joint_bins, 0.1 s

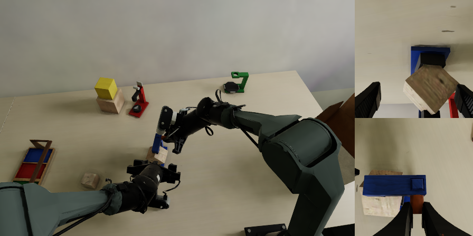R joints 25 116 -68 48 36 -88, 353 -31 103, 14 55 -82, 97 -24 1, 14. L joints -62 110 -50 75 28 64, 266 6 72, 60 -15 -78, 24 97 0, 79. Camera 4 -34 723, 57 -5 -82, -9 -100 0

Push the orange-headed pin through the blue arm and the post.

128 128 128 128 128 128 0 127 129 129 131 128 123 203
